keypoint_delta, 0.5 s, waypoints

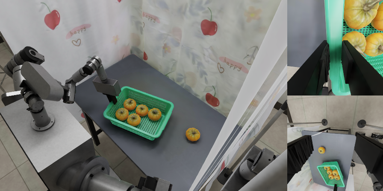R 287 666 218, 20 96 19, -66 28 -69, 72. L -181 963 776, 18 98 -8, 88 -20 -43, 16. Camera 1065, 0 76 65, 100 0 0

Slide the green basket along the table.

R500500500 L525500539480503497512497489
